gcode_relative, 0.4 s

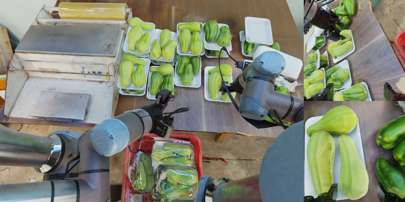R 474 -303 56, 20 -4 -98, -17 -99 0, 73. L 333 -10 184, 59 -44 -68, -65 24 -72, 87. Camera 74 2 752, 44 8 -89, 9 -100 -5

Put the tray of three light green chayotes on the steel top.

T1 G91 G1 X0.2 Y0.1 Z-9.2 A0.0 B0.0 C0.0 S72.6
